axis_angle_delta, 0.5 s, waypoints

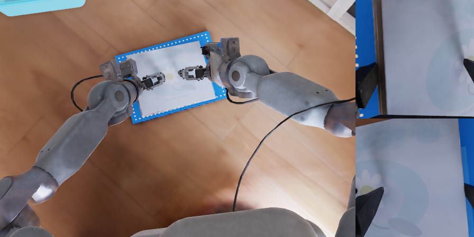R 513 -42 48, 31 41 -86, 12 -91 -39, 94. L 495 87 52, 36 -33 -87, 13 -91 40, 93. Camera 122 48 1438, 18 -2 -98, -11 -99 0

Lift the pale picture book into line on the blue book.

right position: 1.7 0.6 0.3; rotation: 0.64 -0.20 0.74 1.5; gripper: 9.2
left position: 1.7 -0.6 -0.1; rotation: -0.05 0.00 1.00 1.4; gripper: 9.1
